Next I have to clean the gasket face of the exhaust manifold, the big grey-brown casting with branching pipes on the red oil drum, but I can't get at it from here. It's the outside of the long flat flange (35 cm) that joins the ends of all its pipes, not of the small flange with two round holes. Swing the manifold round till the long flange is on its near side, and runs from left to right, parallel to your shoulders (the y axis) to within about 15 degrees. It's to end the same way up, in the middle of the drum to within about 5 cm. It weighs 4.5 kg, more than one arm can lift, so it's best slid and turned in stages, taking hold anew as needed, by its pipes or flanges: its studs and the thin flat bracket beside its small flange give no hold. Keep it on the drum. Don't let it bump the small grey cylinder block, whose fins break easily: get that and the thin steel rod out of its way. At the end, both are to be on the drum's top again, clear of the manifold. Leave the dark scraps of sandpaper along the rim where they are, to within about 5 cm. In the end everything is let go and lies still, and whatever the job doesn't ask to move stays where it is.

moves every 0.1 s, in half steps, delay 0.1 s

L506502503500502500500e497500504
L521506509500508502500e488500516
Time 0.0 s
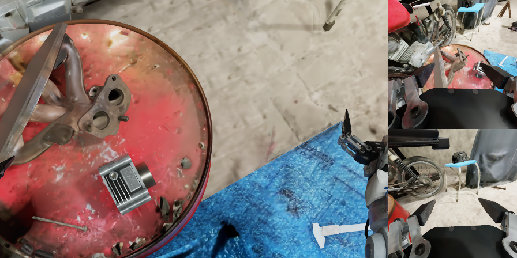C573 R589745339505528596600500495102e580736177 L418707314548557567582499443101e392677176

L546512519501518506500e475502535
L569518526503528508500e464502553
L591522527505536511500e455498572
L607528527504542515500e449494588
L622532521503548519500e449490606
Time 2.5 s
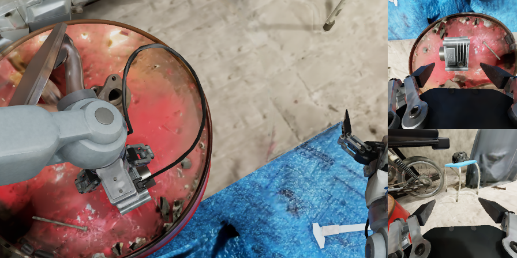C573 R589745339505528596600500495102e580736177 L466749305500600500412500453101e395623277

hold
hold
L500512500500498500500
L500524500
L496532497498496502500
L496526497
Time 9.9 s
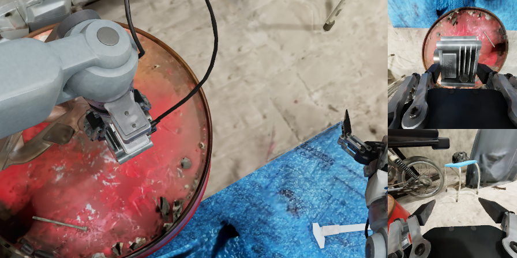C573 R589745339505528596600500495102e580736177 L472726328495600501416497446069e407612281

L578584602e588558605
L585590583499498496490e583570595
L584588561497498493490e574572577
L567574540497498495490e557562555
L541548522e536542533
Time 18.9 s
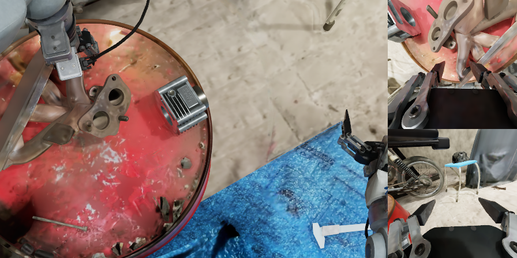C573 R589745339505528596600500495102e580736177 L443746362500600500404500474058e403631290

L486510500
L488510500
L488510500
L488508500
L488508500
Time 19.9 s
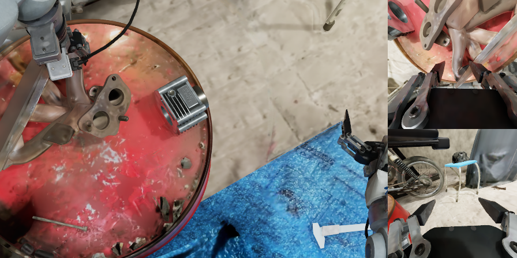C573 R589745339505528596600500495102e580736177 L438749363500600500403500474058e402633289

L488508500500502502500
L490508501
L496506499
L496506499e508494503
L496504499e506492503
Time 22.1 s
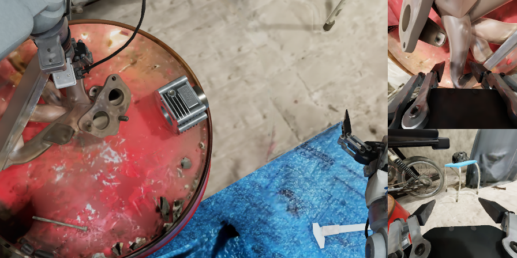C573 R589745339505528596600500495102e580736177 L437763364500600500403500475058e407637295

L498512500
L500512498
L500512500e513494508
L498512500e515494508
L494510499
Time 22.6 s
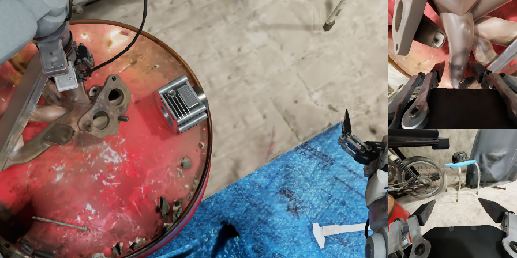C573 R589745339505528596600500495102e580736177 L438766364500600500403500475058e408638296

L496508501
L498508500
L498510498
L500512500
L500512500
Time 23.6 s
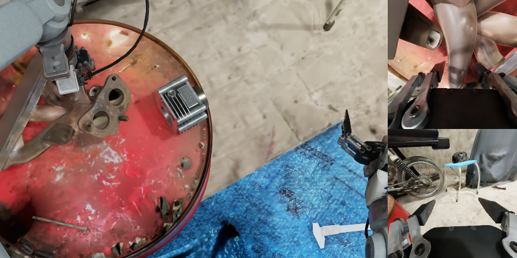C573 R589745339505528596600500495102e580736177 L437770364500600500403500476047e411638298

L498502498500500500460
L498502498500500500460
L498502498500500500460
L498502498500500500460
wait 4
L500498498
L500492498
L498490500498492500490
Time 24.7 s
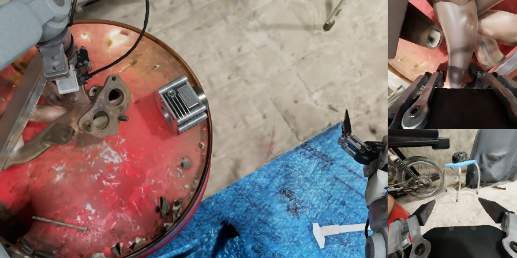C573 R589745339505528596600500495102e580736177 L437770364500600500403500476042e411638298

L496490501498486500490
L493490507500476500490
L490492511502466502490
L490492513502470500490
L494490515502476500490
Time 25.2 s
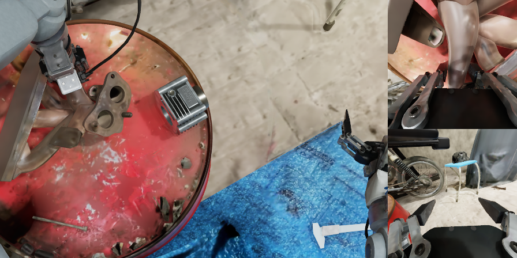C573 R589745339505528596600500495102e580736177 L435770363499600498410499456042e411637298

L496490516504478501490
L497490518504478501490
L497488518504474499490
L495488518504468499490
L495486518504468499490
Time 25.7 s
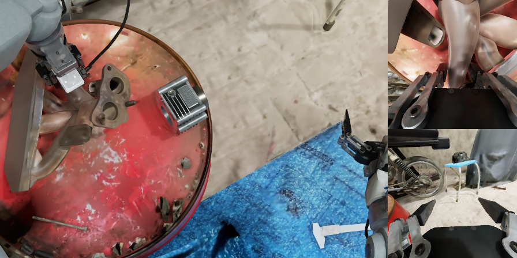C573 R589745339505528596600500495102e580736177 L432770363499600497423498437042e410638297

L495486518504472499490
L495484518504474499490
L496484516504474499490
L496484516504474499490
L496484514504474501490
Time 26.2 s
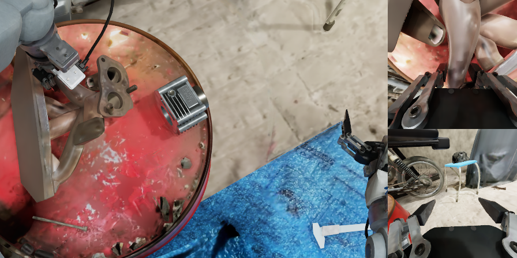C573 R589745339505528596600500495102e580736177 L430770362500600497440497420043e408638296

L496482514504474501490
L498482512504474499490
L498482512504474499490
L497482510504474499490
L497482508504474499490
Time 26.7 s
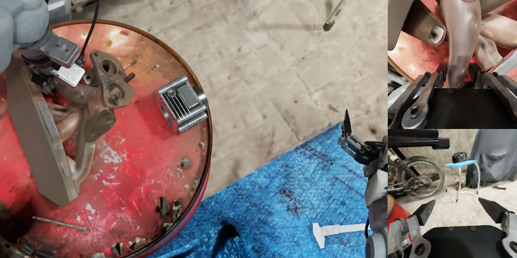C573 R589745339505528596600500495102e580736177 L428769361500600497460497409043e405638294

L497482508504474499490
L497484506504474501490
L495484503504474501490
L495484503504474499490
L496484501504474499490
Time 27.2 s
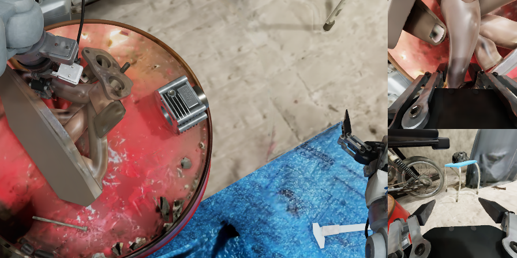C573 R589745339505528596600500495102e580736177 L426769358500600497480497402043e402638291

L498482502504474499490
L498482502504474499490
L498482502504474499490
L498482502504472499490
L496482501504472499490
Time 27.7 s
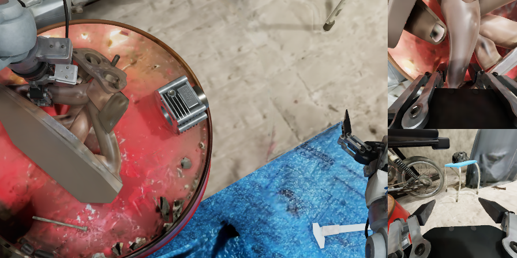C573 R589745339505528596600500495102e580736177 L423768354500600498503498400043e398638287

L495482503504474499490
L499482510504484499490
L501482510504484499490
L499482508504480499490e497490493
L499482510504482499490e499488494
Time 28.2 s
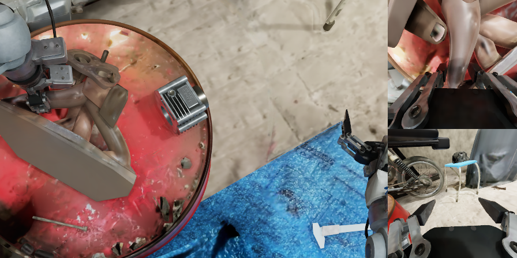C573 R589745339505528596600500495102e580736177 L421768350501600498524497403043e394638283

L494482511504484501490
L494482511504484501490
L496482512504484501490
L498482514504486499490
L500482516506488499490e503482496
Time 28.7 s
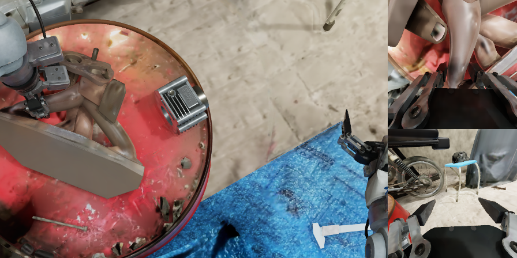C573 R589745339505528596600500495102e580736177 L419768347500600497536497407043e393637281

L498482516506486499490e506478499
L496482514506488501490
L494482513504486501490
L497482518504490501490
L499482518506492501490e511476506
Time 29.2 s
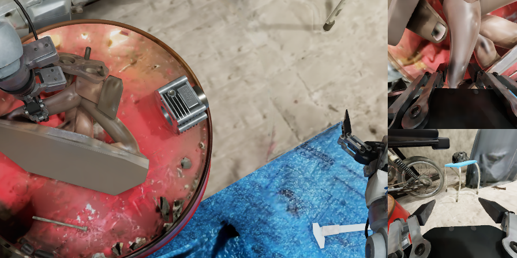C573 R589745339505528596600500495102e580736177 L418767345501600497546497411043e393635280

L500482516506488501490e514470504
L496482516504488501490
L496482516504490501490
L497482518506490501490
L499480518506490499490e517468507
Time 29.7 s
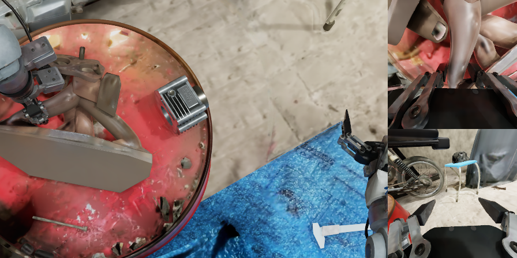C573 R589745339505528596600500495102e580736177 L418767343500600497553497415043e394633280

L501480520506494499514e521466511
L497480524506500501513
L499484524504500501511
L502492516
L502492514
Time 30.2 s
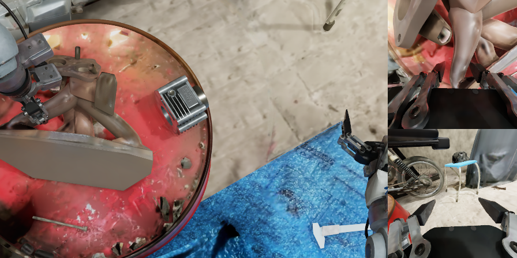C573 R589745339505528596600500495102e580736177 L417765344501600498556498417055e396629281

L502492514
L502494512
L503494510
L501496510
L501496510
L501496508
L501496508
L499498506
L499498506
L499498506
L499498506
L499498506
L499498506
L499498506
L499498506
L499498506
L504490499
L510484489
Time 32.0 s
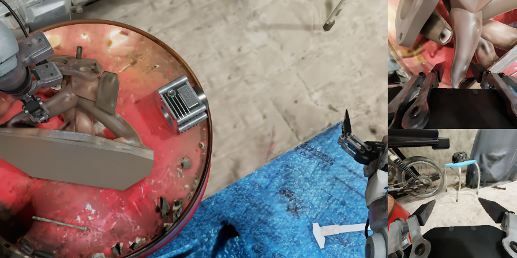C573 R589745339505528596600500495102e580736177 L418764345501600499556499417056e396628281

L510486487e514468498
L506484485e525458506
L496478483
L498476486
L502476486e524460501
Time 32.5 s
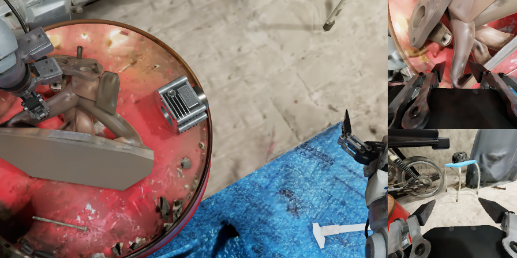C573 R589745339505528596600500495102e580736177 L419759345501600501556500417056e399622281

L502476486e534452505
L494474487
L494480485
L500480486e530464502
L500478486e540456506
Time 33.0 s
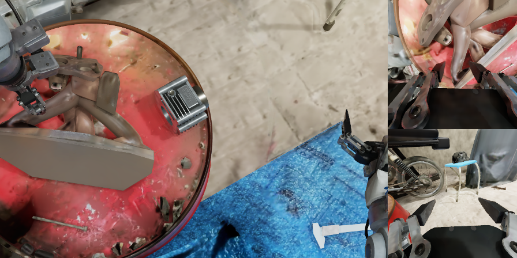C573 R589745339505528596600500495102e580736177 L420751345502600501556500417056e404613280

L494474485
L494476483
L500476486e529468498
L500476488e536464501
L496480485
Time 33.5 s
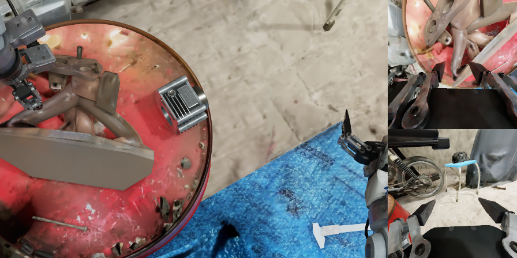C573 R589745339505528596600500495102e580736177 L420744346501600501556500417056e410606280

L496492485
L500502486
L500506486
L498506486
L500506486
L500506486
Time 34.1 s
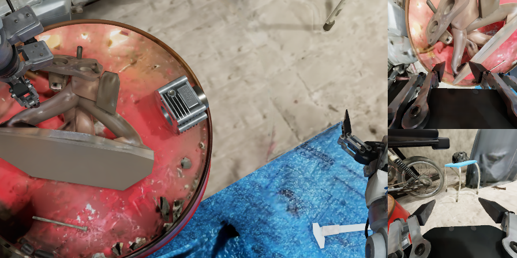C573 R589745339505528596600500495102e580736177 L419742345501600501556500417056e412603279

L499504490
L499502494
hold
hold
hold
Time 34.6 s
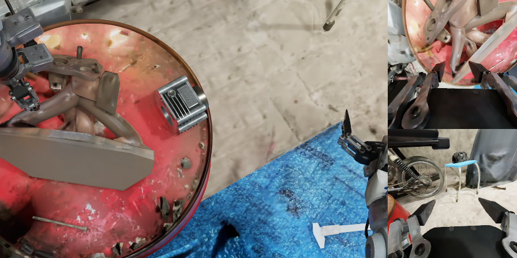C573 R589745339505528596600500495102e580736177 L419742344501600500556499417056e412603279

hold
hold
hold
hold
hold
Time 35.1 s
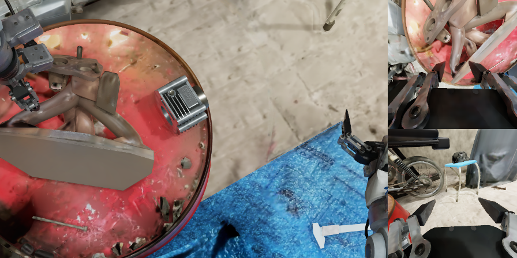C573 R589745339505528596600500495102e580736177 L419742344501600500556499417056e412603279

hold
hold
hold
hold
hold
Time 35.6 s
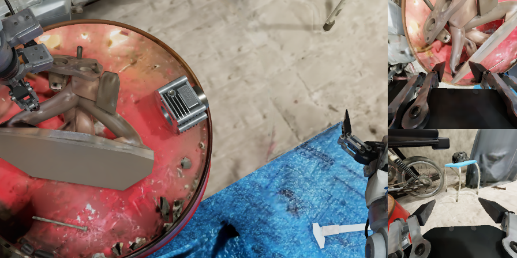C573 R589745339505528596600500495102e580736177 L419742344501600500556499417056e412603279

done
